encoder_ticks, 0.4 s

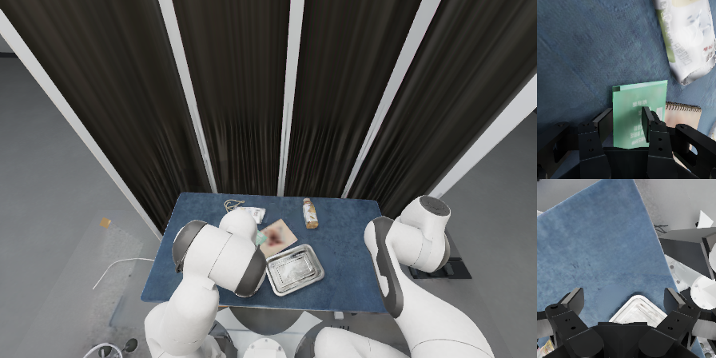R joints -14 -42 -9 -153 -6 112 51, 302 -388 329, 1 0 -100, -91 42 -1, 85. L joints -50 26 33 -142 -139 148 11, 473 117 24, 51 -37 -78, 63 -45 63, 31. Camera -42 9 1133, 64 2 -77, 5 -100 1
1884,1571,1950,313,1978,3319,2629,85,1475,2345,2422,429,469,3736,2174,31

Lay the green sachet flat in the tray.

1884,1571,1950,313,1978,3319,2629,85,1474,2348,2420,434,467,3739,2171,31
